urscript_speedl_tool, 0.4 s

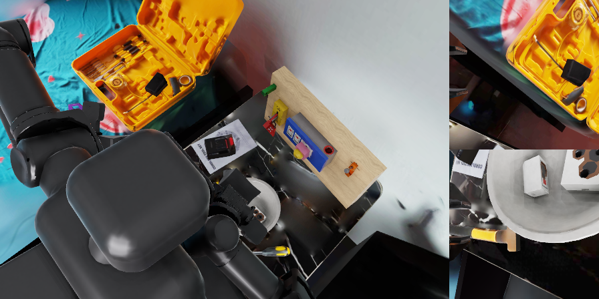R -48 999 345, -34 88 34, -62 7 -78, 30. L -301 990 512, 23 81 54, 97 -15 -20, 39. Camera 1086, 0 89 45, 100 0 0

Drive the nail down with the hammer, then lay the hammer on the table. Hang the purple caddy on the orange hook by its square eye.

speedl(in_tool([-0.018, 0.027, 0.032, -0.07, -0.03, 0.10]), a=5) # right
rq_move(183) # right
speedl(in_tool([0.004, -0.111, 0.006, 0.25, 0.10, -0.16]), a=5) # left
rq_move(157) # left
